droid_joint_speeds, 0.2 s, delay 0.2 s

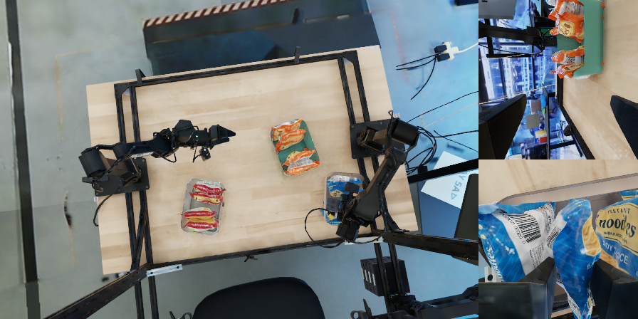R joints 57 96 66 -61 -1 78, -243 -306 87, 1 -2 -100, 93 -35 2, 23. L joints 20 83 26 40 21 95, 68 68 155, -5 -96 -29, 0 29 -96, 79. Camera -209 74 1448, 15 -2 -99, -15 -99 0

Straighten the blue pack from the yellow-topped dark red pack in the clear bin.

[-0.06, -0.27, -0.23, 0.21, -0.05, -0.11, 1.00, 0.00, 0.00, 0.00, 0.00, 0.00, 0.00, 0.00]
